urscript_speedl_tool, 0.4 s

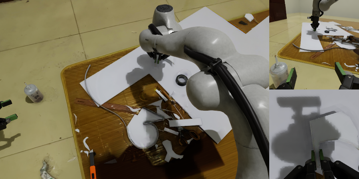R 123 897 715, 0 100 0, 97 0 -25, 12. L -492 763 361, 83 17 53, 56 -19 -81, 88. Camera 936, 0 86 51, 100 0 0

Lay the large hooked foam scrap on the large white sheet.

speedl(in_tool([0.002, -0.002, 0.030, 0.00, 0.01, 0.00]), a=5) # right
rq_move(255) # right
speedl(in_tool([0.074, 0.105, 0.005, -0.29, 0.11, -0.11]), a=5) # left
rq_move(0) # left
